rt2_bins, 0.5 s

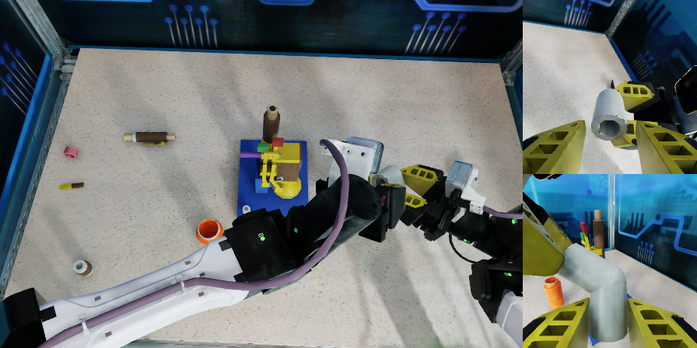R 298 -173 245, 51 86 0, 86 -51 2, 28. L 276 -134 279, 62 -66 -44, -44 -74 50, 41. Camera 34 34 826, 43 1 -90, 4 -100 1

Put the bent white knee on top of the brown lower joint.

0 127 128 129 128 126 129 255 138 119 121 127 126 130 142
